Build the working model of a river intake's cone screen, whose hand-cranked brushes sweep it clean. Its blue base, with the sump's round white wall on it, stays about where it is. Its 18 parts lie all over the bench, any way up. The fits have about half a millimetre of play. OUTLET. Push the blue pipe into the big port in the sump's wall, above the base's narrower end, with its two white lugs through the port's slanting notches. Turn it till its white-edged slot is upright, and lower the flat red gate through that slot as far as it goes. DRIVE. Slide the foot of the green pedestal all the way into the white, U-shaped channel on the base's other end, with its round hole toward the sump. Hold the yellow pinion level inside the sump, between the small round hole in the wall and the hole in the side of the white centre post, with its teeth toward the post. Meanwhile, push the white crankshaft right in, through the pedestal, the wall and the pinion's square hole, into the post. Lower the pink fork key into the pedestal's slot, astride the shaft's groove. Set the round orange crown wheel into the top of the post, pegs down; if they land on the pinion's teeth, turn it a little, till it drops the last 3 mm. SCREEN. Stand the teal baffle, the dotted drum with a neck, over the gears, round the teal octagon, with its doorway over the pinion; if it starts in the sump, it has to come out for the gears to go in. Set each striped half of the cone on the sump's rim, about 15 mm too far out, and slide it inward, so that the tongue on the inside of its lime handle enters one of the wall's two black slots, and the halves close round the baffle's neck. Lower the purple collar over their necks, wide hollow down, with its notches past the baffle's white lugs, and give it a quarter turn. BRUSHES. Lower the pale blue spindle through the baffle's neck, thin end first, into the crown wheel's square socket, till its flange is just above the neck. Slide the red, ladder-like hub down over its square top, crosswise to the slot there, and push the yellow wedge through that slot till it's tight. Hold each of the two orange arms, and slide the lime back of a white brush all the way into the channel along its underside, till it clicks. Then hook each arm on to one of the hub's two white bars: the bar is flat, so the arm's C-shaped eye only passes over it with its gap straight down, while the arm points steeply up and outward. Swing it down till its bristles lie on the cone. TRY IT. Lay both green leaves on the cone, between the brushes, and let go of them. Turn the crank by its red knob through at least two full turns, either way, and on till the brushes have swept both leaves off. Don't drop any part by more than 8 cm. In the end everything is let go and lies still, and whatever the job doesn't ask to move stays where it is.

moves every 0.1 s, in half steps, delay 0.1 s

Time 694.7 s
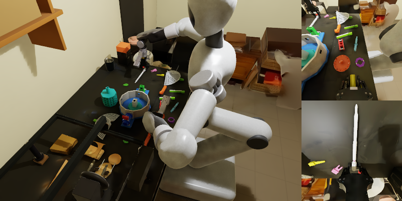C544 R489740593502600504409500541027e557641571 L518740443521581555593501463027e517643342

R500500500500500500481 L500500500500500500479
R500500500500500500483 L500500500500500500480
R500500500500500500483 L500500500500500500481
R500500500500500500483 L500500500500500500481
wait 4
R500480500 L500480500
R500460500 L500462500
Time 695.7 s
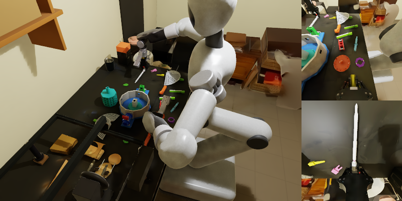C544 R489740593502600504409501541018e557640572 L519740443521581555593501463020e518642342

R501438502501500504490 L495440506
R501426502 L494428508
R502442499503500512490 L485432521501498496490
R501462496508498519490 L477444534502498491490
